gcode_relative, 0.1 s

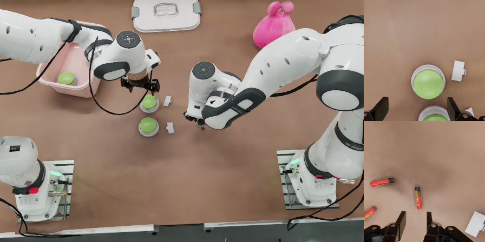R 222 -106 57, 0 0 -100, -44 90 0, 31. L 318 118 113, 3 1 -100, -21 -98 -2, 84. Camera -272 -23 1195, 39 -1 -92, -5 -100 -1

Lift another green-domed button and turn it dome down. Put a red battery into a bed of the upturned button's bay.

T2 G91 G1 X-0.3 Y-0.2 Z-4.8 A0.1 B0.0 C-0.3 S84.1
